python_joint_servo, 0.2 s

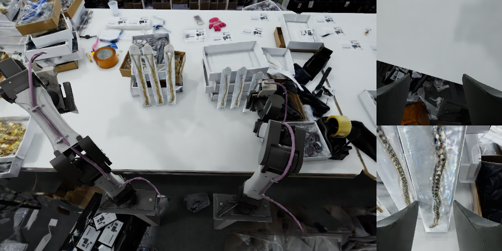R joints -15 98 41 46 -22 -3, 464 -287 128, 98 14 -17, 14 -99 -2, 45. L joints 47 89 103 -76 14 23, 239 445 270, 48 17 -86, 34 -94 1, 70. Camera -153 -22 878, 51 3 -86, 5 -100 0
right.servo_j([-0.263, 1.719, 0.722, 0.806, -0.390, -0.057])
right.gripper.move(0.045)
left.servo_j([0.814, 1.546, 1.794, -1.333, 0.239, 0.408])
left.gripper.move(0.070)

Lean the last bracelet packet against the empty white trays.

right.servo_j([-0.266, 1.715, 0.762, 0.805, -0.400, -0.071])
right.gripper.move(0.028)
